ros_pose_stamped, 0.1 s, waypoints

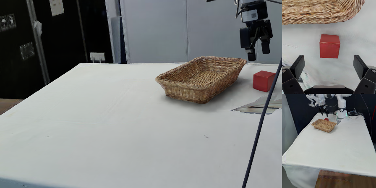R 162 -226 100, -17 11 -98, -50 -87 -1, 89. Camera 228 756 392, 30 -88 -38, -95 -29 -9
pose: {position: {x: 0.1623, y: -0.2264, z: 0.1003}, orientation: {x: -0.962, y: 0.255, z: 0.097, w: 0.030}}
gripper: {position: 0.0888}

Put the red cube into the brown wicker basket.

pose: {position: {x: 0.1582, y: -0.2218, z: 0.0779}, orientation: {x: -0.957, y: 0.270, z: 0.101, w: 0.032}}
gripper: {position: 0.0886}
